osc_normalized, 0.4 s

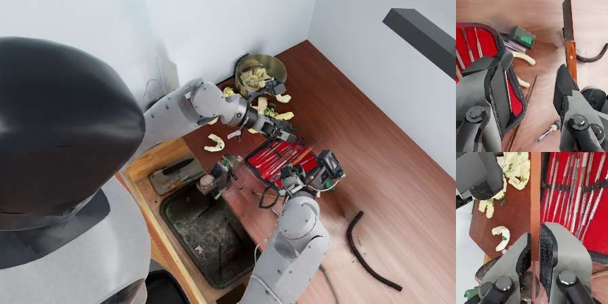R 518 -15 138, 48 74 -47, 28 -64 -72, 6. L 562 54 162, 66 -59 -46, -22 -74 64, 29. Camera 139 -319 994, 27 43 -86, 85 -53 0

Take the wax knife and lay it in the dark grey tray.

[-0.280, -0.103, -0.082, -0.234, -0.068, 0.209, 1.00, -0.131, 0.185, -0.018, 0.183, 0.062, -0.043, 0.50]
